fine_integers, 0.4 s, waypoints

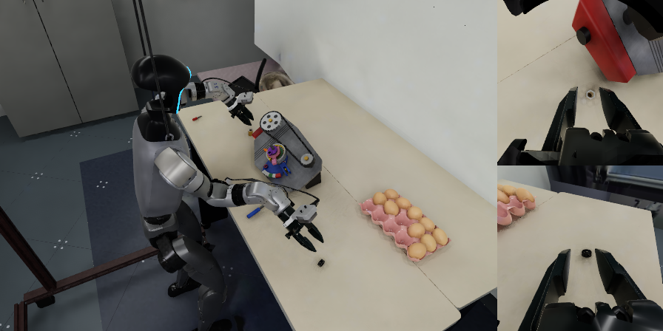R 316 -362 63, 43 -79 -44, -88 -48 1, 35. L 371 250 66, 58 -40 -71, -58 -81 -2, 33. Camera -68 -805 863, 28 68 -67, 93 -38 0
31582,-36239,6278,19681,-11565,12230,3486,37074,24997,6600,25898,-8436,10684,3309

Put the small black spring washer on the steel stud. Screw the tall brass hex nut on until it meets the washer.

32023,-38867,5135,18266,-13774,10530,3630,36392,24665,5905,25772,-8463,10204,3400
